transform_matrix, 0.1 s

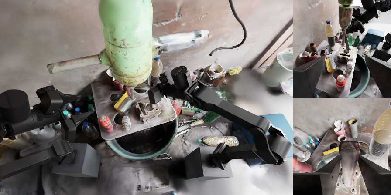R 281 -45 225, 52 63 -57, 64 -73 -23, 27. L 115 213 345, 55 -72 -43, -79 -61 1, 72. Camera -126 1 835, 50 -1 -87, 2 -100 2
right matrix: 0.562 0.640 0.523 0.281 0.246 -0.734 0.634 -0.045 0.790 -0.228 -0.570 0.225; gripper: 0.027
left matrix: 0.269 -0.789 0.552 0.115 -0.331 -0.614 -0.717 0.213 0.905 0.010 -0.426 0.345; gripper: 0.072

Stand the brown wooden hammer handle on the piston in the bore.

right matrix: 0.371 0.753 0.544 0.260 0.320 -0.654 0.686 -0.031 0.872 -0.080 -0.483 0.233; gripper: 0.000
left matrix: 0.268 -0.790 0.551 0.115 -0.332 -0.613 -0.717 0.213 0.905 0.009 -0.426 0.345
